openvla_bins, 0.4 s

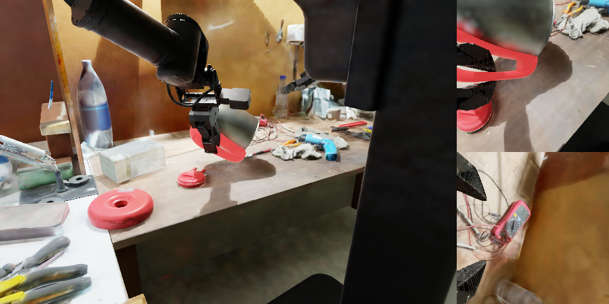R 239 -243 1271, -62 36 70, 65 -27 71, 95. L -39 -9 881, 16 66 73, -21 75 -62, 16. Camera 410, 0 -93 -37

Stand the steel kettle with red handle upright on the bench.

128 128 128 128 128 128 255 101 116 140 135 116 184 0
